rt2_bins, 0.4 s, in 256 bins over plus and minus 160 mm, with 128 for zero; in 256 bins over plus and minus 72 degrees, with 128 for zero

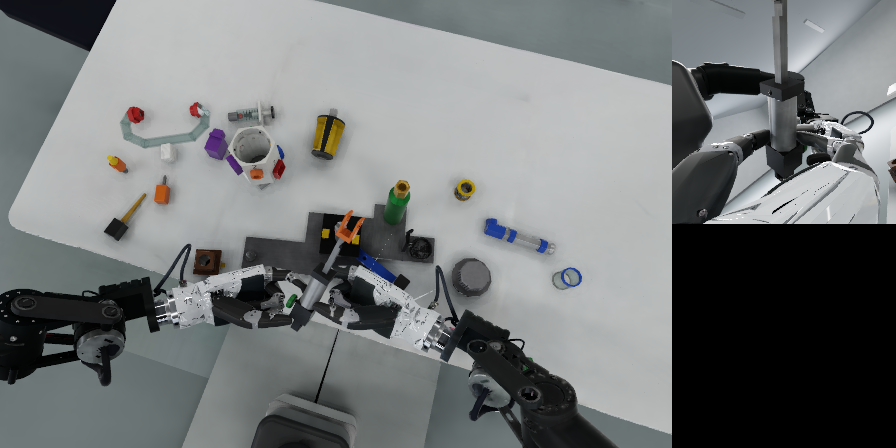R 293 42 171, -39 81 44, 62 59 -52, 21, tips -1 105 196, -2 160 204, -11 117 143, -31 122 144, -48 129 144. L 276 61 155, 13 -90 41, 78 -16 -60, 46, tips 26 95 198, 28 168 208, 31 119 145, 50 121 142, 66 128 140. Camera 241 -21 760, 25 12 -96, 36 -93 -2

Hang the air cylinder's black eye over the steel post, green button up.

0 128 128 128 128 128 128 255 128 128 128 128 128 128 128 128 128 128 128 128 128 128 128 128 123 130 128 128 128 136 128 128 128 128 128 128 128 128 128 128 128 128 128 128 128
